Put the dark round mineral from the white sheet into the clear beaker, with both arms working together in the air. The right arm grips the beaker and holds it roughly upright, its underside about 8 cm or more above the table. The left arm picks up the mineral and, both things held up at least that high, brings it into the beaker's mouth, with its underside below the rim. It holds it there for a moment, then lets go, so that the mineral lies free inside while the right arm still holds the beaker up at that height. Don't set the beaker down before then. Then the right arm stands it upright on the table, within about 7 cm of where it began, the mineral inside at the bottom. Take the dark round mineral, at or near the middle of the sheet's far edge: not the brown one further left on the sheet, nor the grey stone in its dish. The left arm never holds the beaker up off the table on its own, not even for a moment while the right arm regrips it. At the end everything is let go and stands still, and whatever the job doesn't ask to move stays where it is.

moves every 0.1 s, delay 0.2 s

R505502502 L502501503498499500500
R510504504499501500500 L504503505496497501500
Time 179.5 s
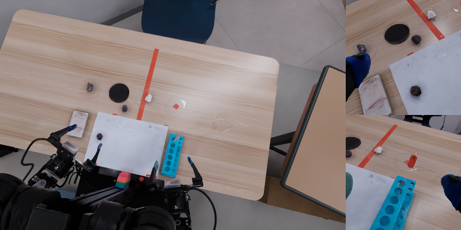C578 R500698257491525596599491512095e497651166 L431702277548540578578521441094e388660191

R521509508498502501500 L509505511493495501494
R529512511498502501500 L514506516490492500494
R533515513498502500500 L516506519489491500492
R533516513498503501500 L516507518489492500495
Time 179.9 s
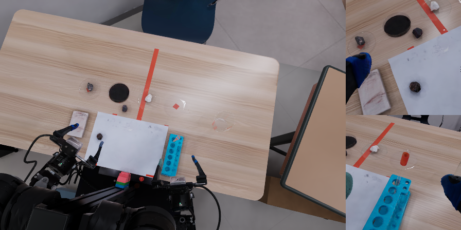C578 R506701260492526596599494510095e499654168 L433706280541550576582517445089e392664193

R526512510498503501500 L512504515493494500500e509520519
R526513509 L512506514493494500500e505519522
R528516511498502501500 L513511513490494501500
R527514510498503501500 L513509512491494500500
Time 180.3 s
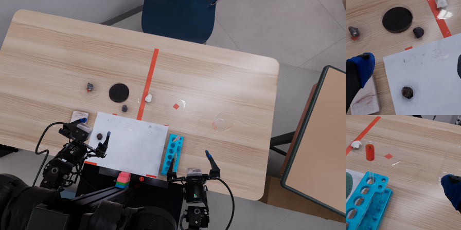C578 R517707264494529596600496507095e505660173 L437709286532560573588511453085e399673199

R526514510498502501500 L513509513491494500494
R529518511498502501500 L512514513489493501494e509517531
R526515510 L511511513491494501500e501515532
R524516510498502501500 L512513513492495502500
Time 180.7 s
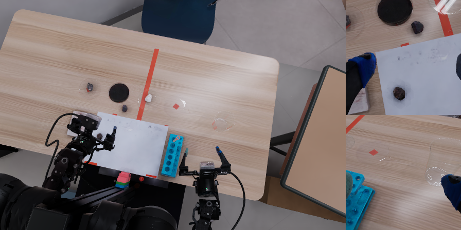C578 R529713269498531595600497503095e509665179 L441714291524571566592504462080e405680207

R526518510498502502500 L512517513490494501500
R524515510 L513516511491494501500e510508528
R520513507499502501500 L510514511492495501500e503507529
R516512506 L509515509493497501500
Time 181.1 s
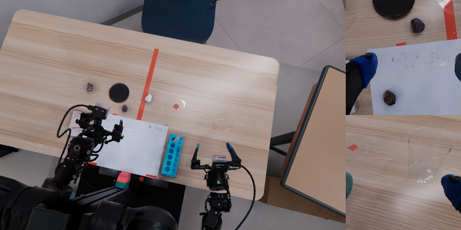C578 R538719272500533595600499501095e514669187 L444720295517579558596502471080e408684218

R514511505e511501514 L506514509494497501500
R511508505499501500500e511499511 L506512506495497501500e499502520
R509506503 L506508505496497500500e495501520
R506504502 L504505504
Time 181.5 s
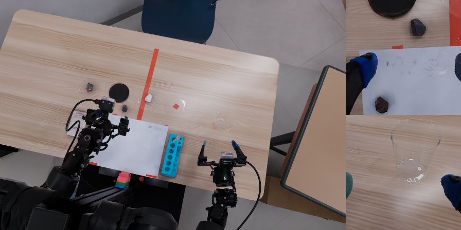C578 R543724275500534594600500500095e517671193 L447726299513584552597500476080e410686226

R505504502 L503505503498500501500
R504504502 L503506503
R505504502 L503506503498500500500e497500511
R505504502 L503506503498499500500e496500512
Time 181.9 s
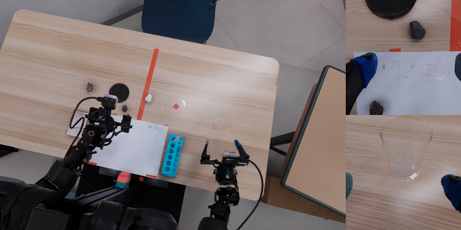C578 R545725275501534594600500499095e518672196 L447729300511586550597501477080e409686231

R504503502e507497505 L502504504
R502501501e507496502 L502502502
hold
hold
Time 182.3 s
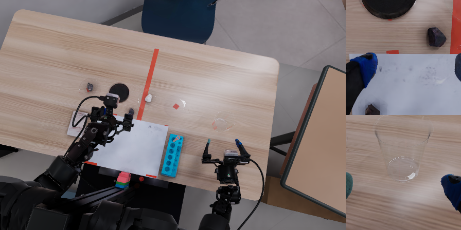C578 R546727276500534594600500500095e520672198 L448731301511587549598500478080e409686233

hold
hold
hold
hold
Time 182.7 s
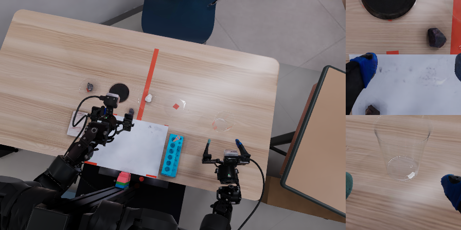C578 R546727276500534594600500500095e520671198 L448730301511586549598500478080e409686233

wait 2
R501502507 L508500496499500500488
R501505514 L516500493499500500488
R501509525 L522511499500500500476
R500513531 L524522505500500500482
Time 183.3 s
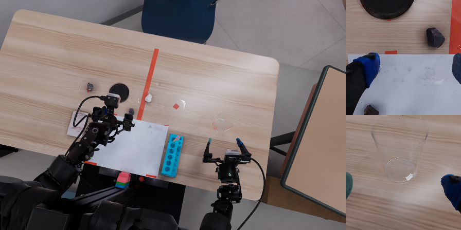C578 R548727279501533594600499499095e520672201 L450731300511587548598500478069e410686234

R499508523 L513518504499500500490
R500506517 L506516506
R499509515 L503518511e503498515
R498508515 L502518509e502498515
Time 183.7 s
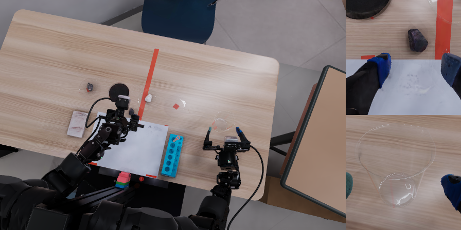C578 R548730288502533594600499499095e520675212 L457738302511587548597500477051e416685237

R498505513 L501513507
R499505507 L499508505
R498504504 L500504503
R498503501499500501460 L501501502501500500460
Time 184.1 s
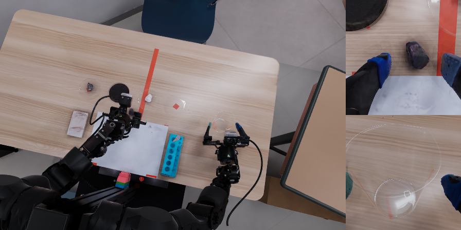C578 R548732293502533594600499499095e519675218 L457743305511587548598500478051e417685240

R497502501499500501460 L501500501501500500460
R496501500499500501460 L502500500500500500464
R497500501500499501460 L501500500500500500480
R497501500500499500460 L501500500500500500480
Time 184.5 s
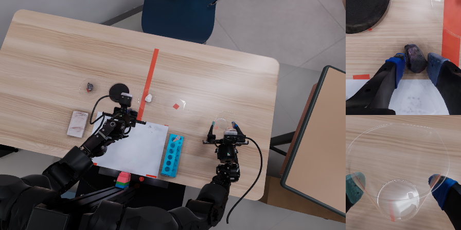C578 R548732294501534594600500499068e519675219 L457744305511587549597501478021e417685241

R499502499500500500460 L501500499500500500480
R498495500 L501493499500502500490
R497490500500498500490 L501486500500504500490
R491476503500494500490e511491476 L503469501501509499490e481500507
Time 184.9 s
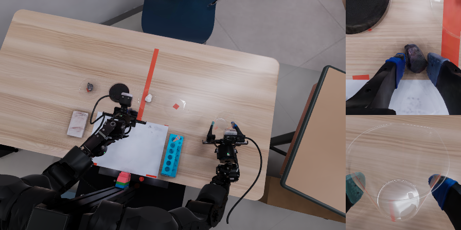C578 R547732294501535594600501499068e520675217 L457743305511587547597500477021e415685242

R489466506500492500490e515487474 L501457502501512500490e476499512
R476463512501487499490 L506446505502516499490
R468464515502485500490 L510441506503519498490
R464467518501484501490 L510444506503520498490
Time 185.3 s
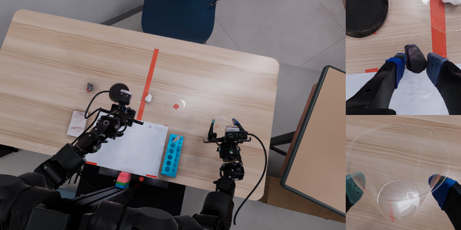C578 R544721296492535593600499508068e524672211 L458729305518588544593500462021e410684245

R465469520501484500490 L510447506503519499490
R465476520501484500490e511491510 L509455506502517499490
R468478521502486500490e511491514 L509461507502515499490
R474485515500488499490 L506470506502512499490e494487523
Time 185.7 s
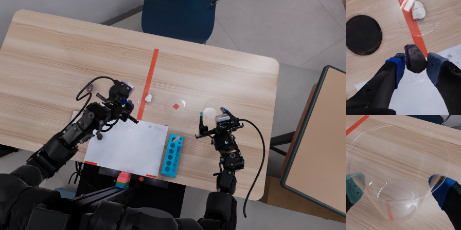C578 R531710303473534590596501529068e527669210 L463709306531587538578499438021e406681254

R471487515500488500490 L507471507502512499490e494485525
R469487516501488500490 L508472506502514500490
R470488515501489501490 L509474505502512500490
R468491512501490501490e503496515 L510476505502511500490
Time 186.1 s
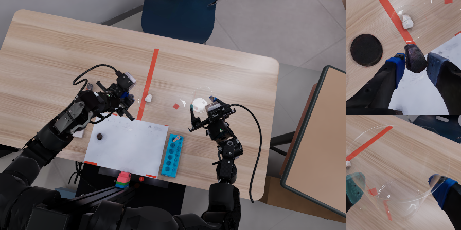C578 R520705309459535584590500544068e529667216 L466698307539586532565498424021e405676263

R465492511501489500490e504494515 L512476505501513500490e499479524
R467493509500489500490 L512477504501512499490e497477524
R468493507501491500490 L510480507502512500490
R464494506501491501490 L513482507501513500490
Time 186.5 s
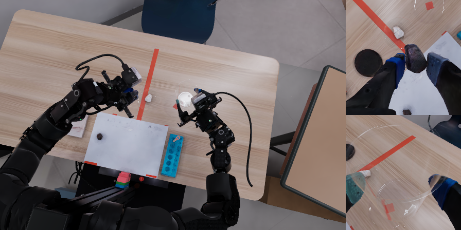C578 R508703313447536577582500557068e529667221 L470689308545586524551498414021e407670270

R464496503500491501490 L514484506501512500490
R470497502501493500490e502496509 L516487504501510500490e505478516
R475497501501495500490e504494508 L515492504500508500490e502478515
R480498499500495500490 L512493505502507500490
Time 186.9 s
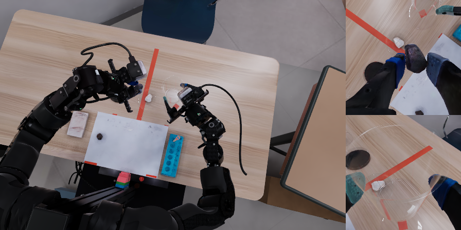C578 R495701315439534571576501565068e528668225 L476683309549586516535498406021e409663276

R484498500500496500490 L508496506501506501490
R486497501 L509496502500505500490
R487497500501498501490 L508497501500504499490e499485508
R489498499501498501490e504494505 L507498501500503499490e497484508
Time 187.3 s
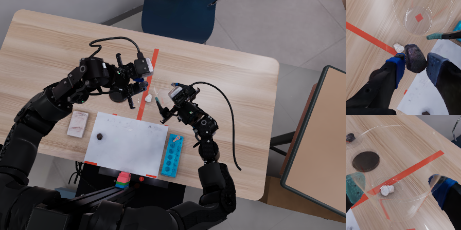C578 R490701315436535569573500568068e528666227 L479681312549586513528499404021e410657280

R490500499500498500490e505493505 L504500504502502501490
R491499499500497499490 L505501504501502501490
R492498500 L508501502
R493498500 L508499501500502500490e502489505
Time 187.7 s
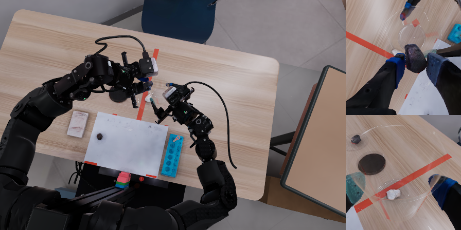C578 R486701314434536567571501570068e529665228 L481681312550586511524499403021e411653282

R495498500 L505499500e499490504
R496499499
R496499499
R497499500
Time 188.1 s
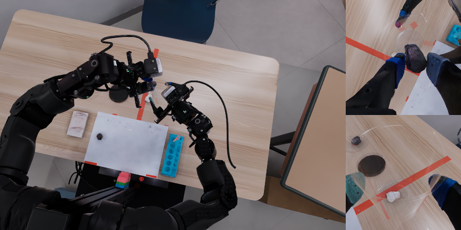C578 R485700314435535567571500570068e529665229 L484681312550586510521499402021e412651283

R497499500
R497500500
R497500500
R498500499
R498500499
R498500499
R498500500
R498500500
hold
R498500499
R498500499
R498500499
R498500500
R498500500
hold
R498500499
R498500499
R498500499
R498500500
R498500500
hold
R498500499 L503507501
R498500499 L506513501
R498500499 L508521501
R498500500 L511526498
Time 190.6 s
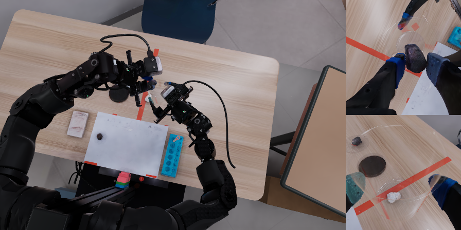C578 R485700314434535567571500570068e529665229 L484682314551586512523500403021e412651283

R498500500 L507525497
R498500499e504494504 L504521497
R498500499e505493504 L503514497
L503510497
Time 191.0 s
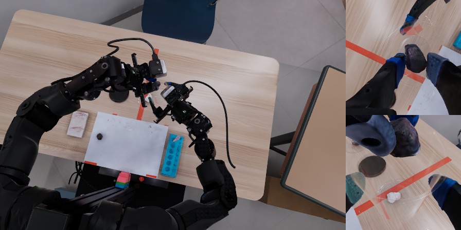C578 R484700314434534567571501570068e529665229 L487690314550586511523500403021e415653282

R499499501 L502506497
R499499501 L501504497
R498498500 L501503497
R498498500 L501503497
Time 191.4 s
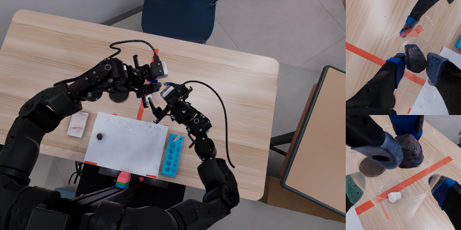C578 R484701314434535567571500570068e530664230 L488692314551586511523499403021e415654281

L501503497
L500503497
L500503497
L500503497
L500502497
L500502498
L500502498500501500514
L500502498500501500512
L500502498500500500510
L500502499
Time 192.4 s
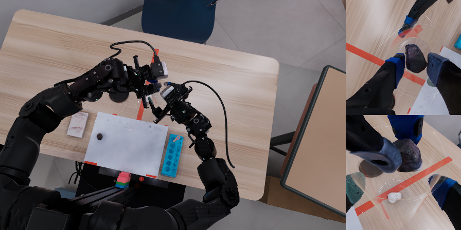C578 R485700315435535567572500570068e530664230 L488692313551585510521499402031e415654281

L500502499e499497502
L499502500e499497502
L497495499
L495487499
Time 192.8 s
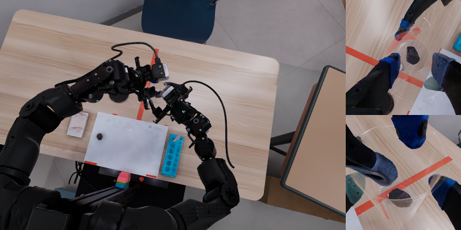C578 R484701314434535566571500570068e530664230 L489693313551585510521499402032e415654281

L487478498500500501516
L481471496500501500516
L483474498501500499509
Re503494504 L480479497501500499520
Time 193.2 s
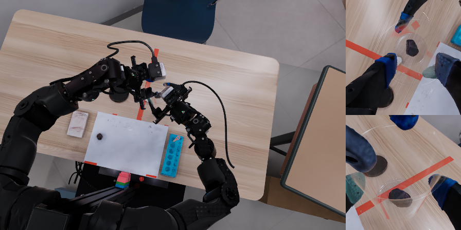C578 R484701314434535566571500570068e530663230 L484687312549586509521499402046e411652282

Re504493504 L474480493500501499519
L474481495501500500511
R507501500 L474482494501500500518
R513500501500502500490 L471482492500501499517e470489496
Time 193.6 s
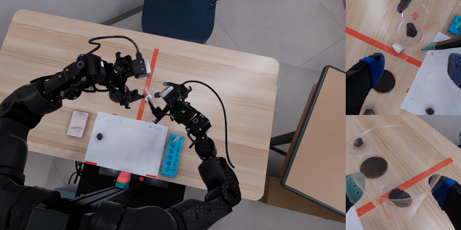C578 R484700314434535566571501570068e531662230 L474679311550586510522499402066e401650282

R513501501 L477487496501500499509e476489497
R522502500500505499490 L486492499502500500507
R533502499500508500490 L493496495500501500506
R534503499499508499490 L494496496
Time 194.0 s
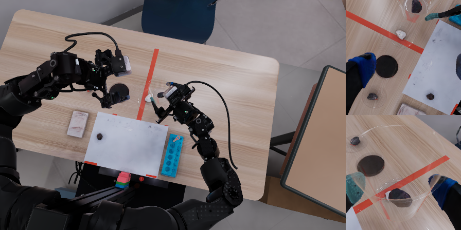C578 R488700314435534568573500569068e532661229 L465674309550586511522500403084e393647281

R533505498499508499490 L496497499
R534504498500509500490 L499498499
R538506497500510500490
R539508494499512499490
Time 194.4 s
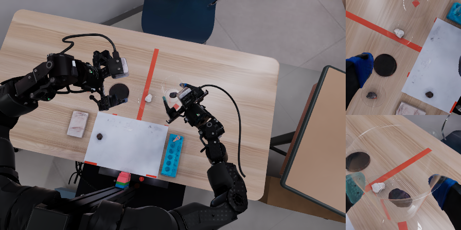C578 R501700314443534575580500560068e534659226 L464674308551586511522499402087e392647280

R538510492499513499490 Le498494501
R534510491499512499490 Le498493501
R532512489499513500490
R533515485500515500490
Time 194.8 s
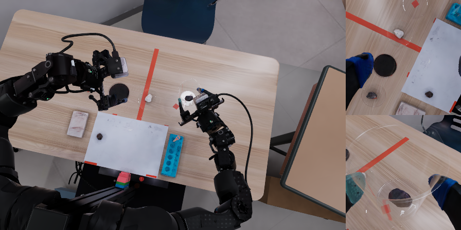C578 R515703312456534583589500546068e536658221 L464673308551586511521500402087e391646280

R525514486499512499490
R522516485499511499490
R525517483500513500490
R523516484499512500490
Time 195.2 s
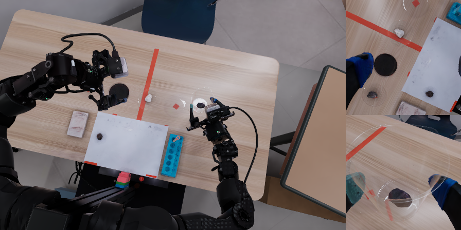C578 R525708307472534590595500530068e536657217 L464673308550586511521500402087e391645281

R524520482498510499490
R527519483499510499490
R530520483499511499490
R526524483499509499490
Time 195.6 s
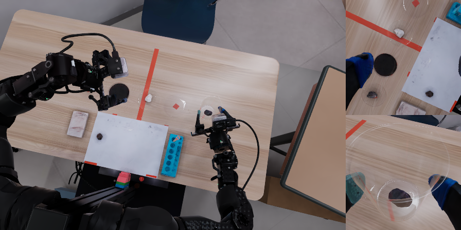C578 R535714301486534593599501514068e535659214 L464673308550586511521499402087e391645281

R525526485499508499490
R523526486499507499490
R516527490499505500490
R510528493499504500490
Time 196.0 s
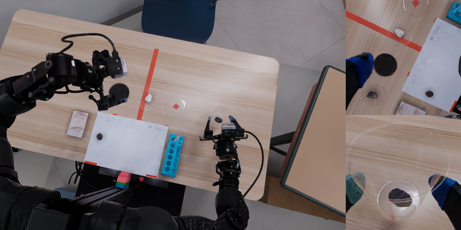C578 R545723295498533594600500502068e532664216 L464673308550586511521499402087e391645281

R506522497
R504515499
R503508500
R503505499
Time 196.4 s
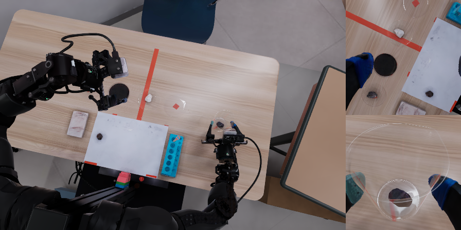C578 R547732294501534594600501499068e527669220 L464673308550586511521499402087e391645281

R501503499
R500502499
R500502499498499499521
R500503499498499499521
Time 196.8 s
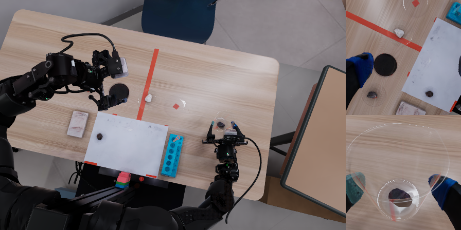C578 R548732294502533594600501498068e525671222 L464673308550586511521499402087e391645281

R500502499499499499517
R500502499
R501502498
R499502499
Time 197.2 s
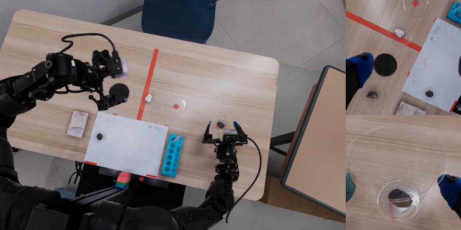C578 R548732294501533594600500498087e525671222 L464673308550586511521499402087e391645281

R499502499
R499499490
R499495481
R500491473498500500505
R498489475499500501505
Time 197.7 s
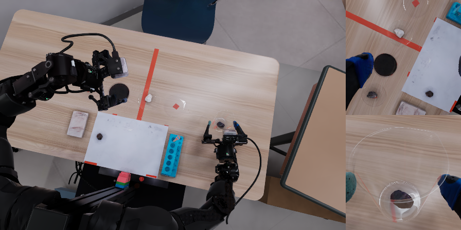C578 R547731291501533594600500500087e527668219 L464673308550586511521499402087e391645281

R496490479
R497493483
R498494486
R499496490
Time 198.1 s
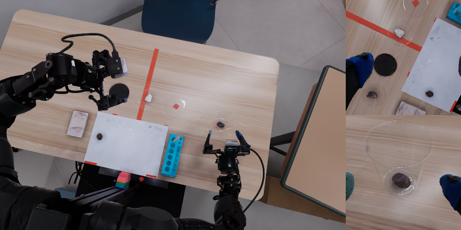C578 R547727283500534594600501499092e532663210 L464673308550586511521499402087e391645281

R499497491
R500497492
R500497492
R500497493
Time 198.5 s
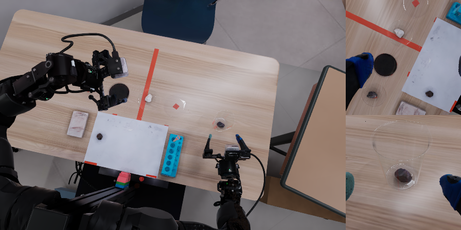C578 R547724279500534594600501499092e534660207 L464673308550586511521499402087e391645281

R500496493
R500497494
R500499496
R500501498
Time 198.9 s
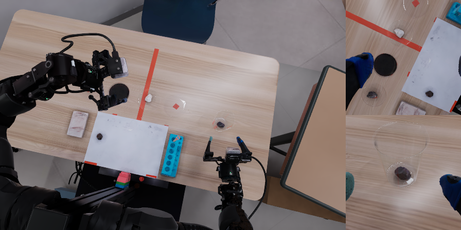C578 R547723277500534594600501499092e535658206 L464673308550586511521499402087e391645281

R501501498
R501501498
R501501498
hold
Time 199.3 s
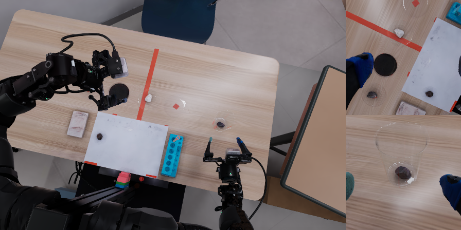C578 R547723277500534594600501499092e535657205 L464673308550586511521499402087e391645281

hold
hold
hold
hold
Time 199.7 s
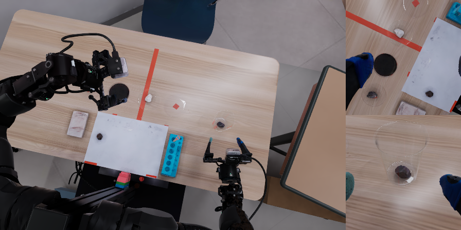C578 R547723277500534594600501499092e535657205 L464673308550586511521499402087e391645281

hold
hold
hold
hold
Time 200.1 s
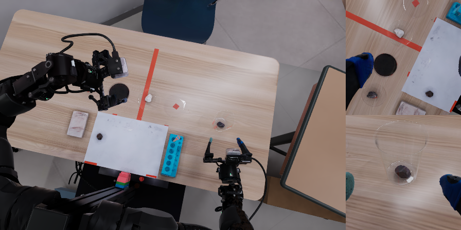C578 R547723277500534594600501499092e535657205 L464673308550586511521499402087e391645281

hold
hold
hold
hold
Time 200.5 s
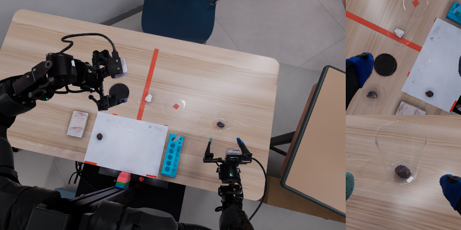C578 R547723277500534594600501499092e535657205 L464673308550586511521499402087e391645281

done
